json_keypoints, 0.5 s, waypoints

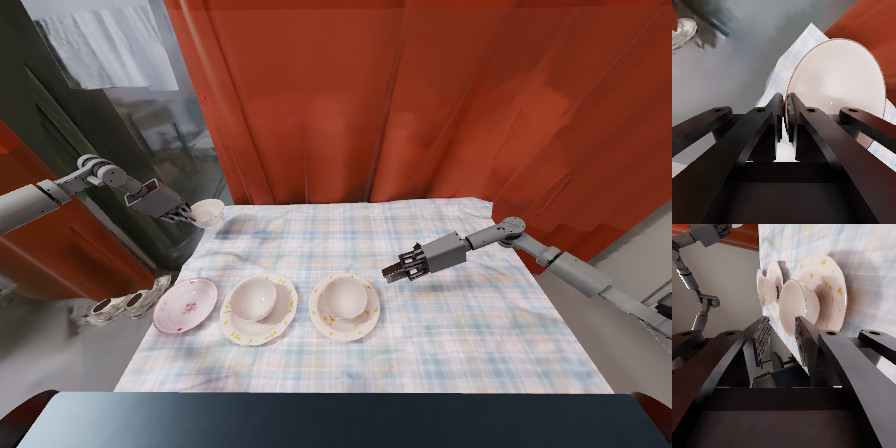R 401 -141 155, -15 89 -43, 7 -43 -90, 27. L 657 543 126, 40 -10 -91, 48 -82 30, 5. Base. Camera 59 2 696, 71 1 -71, 0 -100 -1
{"right": {"points": [419.6, -248.1, 206.7, 399.6, -131.4, 176.2, 403.1, -151.5, 133.5]}, "left": {"points": [609.7, 554.5, 235.9, 663.5, 532.4, 130.2, 651.5, 552.9, 122.7]}, "base": [0.0, 0.0, 0.000]}

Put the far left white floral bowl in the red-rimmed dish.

{"right": {"points": [419.6, -248.1, 206.9, 399.7, -131.2, 176.6, 403.3, -151.6, 133.5]}, "left": {"points": [610.9, 555.9, 267.6, 664.1, 535.9, 161.4, 654.5, 552.4, 155.4]}}
